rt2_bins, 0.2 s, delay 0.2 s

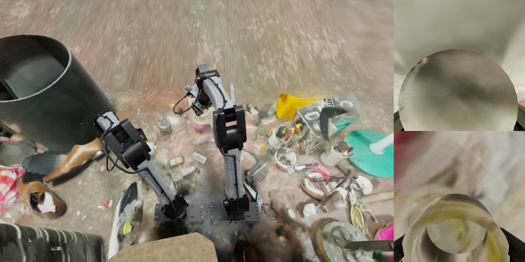R 456 9 105, 10 11 -99, 71 -71 -1, 67. L 288 290 42, -1 -49 -87, 100 0 -2, 78. Camera -123 26 923, 49 1 -87, -1 -100 -2

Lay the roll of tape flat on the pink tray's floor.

0 127 126 135 128 128 128 118 128 120 135 157 128 127 50
